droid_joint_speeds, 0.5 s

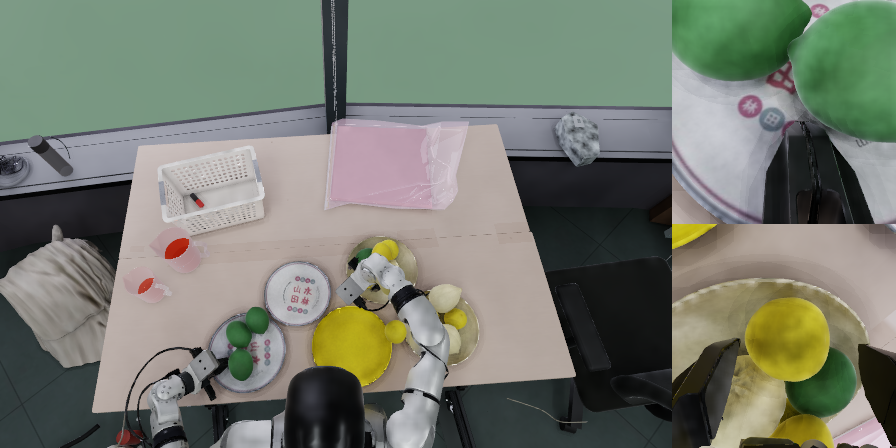R joints -88 -36 78 41 -6 -14 65, 381 -80 62, 20 13 -97, 69 69 23, 71. L joints 17 48 20 9 -19 -11 -70, 178 259 15, 50 -62 -60, -79 -61 -3, 0. Camera 22 -19 1097, 44 1 -90, 0 -100 -1

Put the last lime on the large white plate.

[0.05, 0.17, 0.03, 0.31, -0.05, -0.14, -0.10, 0.63, 0.00, -0.01, 0.00, 0.00, 0.00, -0.01, 0.00, 1.00]
